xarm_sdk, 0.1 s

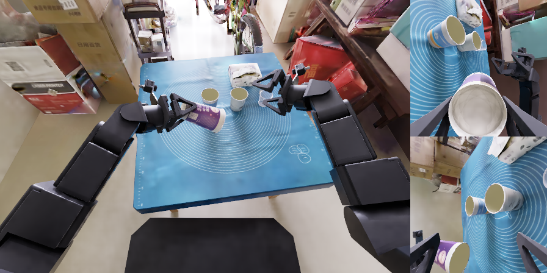R 637 -155 149, 50 73 -46, 0 -53 -85, 99. L 550 76 166, 46 -79 -40, -8 -48 87, 61. Base. Camera 219 25 588, 50 0 -86, 0 -100 0
right.set_servo_cartesian([637.5, -155.5, 149.3, -118.5, -15.6, -26.2])
right.set_gripper_position(842)
left.set_servo_cartesian([549.7, 76.0, 166.0, 114.4, -16.5, 23.0])
left.set_gripper_position(521)
base.move(0.0, 0.0, 0.0)

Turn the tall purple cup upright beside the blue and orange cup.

right.set_servo_cartesian([623.7, -144.3, 155.5, -110.6, -12.0, -27.8])
right.set_gripper_position(850)
left.set_servo_cartesian([560.2, 65.8, 167.0, 106.9, -12.1, 25.5])
left.set_gripper_position(506)
